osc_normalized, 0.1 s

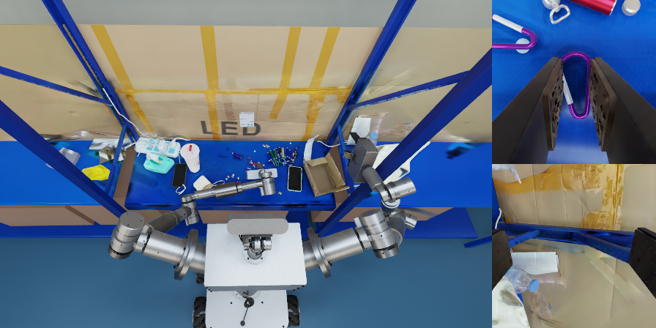R 397 -413 416, 92 2 -38, 38 -2 92, 78. L 464 -61 16, 47 4 -88, 9 -100 0, 16. Camera -196 48 1307, 49 -3 -87, -2 -100 2

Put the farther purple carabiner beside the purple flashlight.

[0.000, 0.000, 0.000, 0.000, 0.000, 0.000, -1.00, -0.001, -0.002, 0.052, 0.000, 0.000, 0.000, 0.77]
